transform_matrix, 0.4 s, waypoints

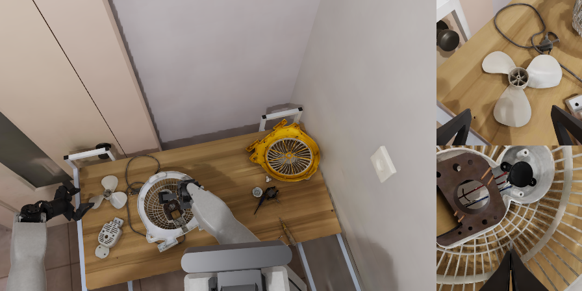R 496 134 48, 23 15 -96, 97 8 24, 2. L 507 508 91, 46 -59 -66, -74 -67 9, 84. Camera 60 27 1429, 42 -2 -91, -8 -100 -1
right matrix: -0.110 0.968 0.227 0.496 0.985 0.076 0.153 0.134 0.131 0.240 -0.962 0.048; gripper: 0.002
left matrix: 0.493 -0.740 0.459 0.507 -0.450 -0.668 -0.593 0.508 0.745 0.086 -0.662 0.091; gripper: 0.084

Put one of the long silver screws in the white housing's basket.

right matrix: -0.117 0.968 0.224 0.495 0.982 0.080 0.169 0.139 0.146 0.240 -0.960 0.047; gripper: 0.000
left matrix: 0.492 -0.740 0.459 0.507 -0.450 -0.668 -0.593 0.508 0.745 0.086 -0.661 0.091
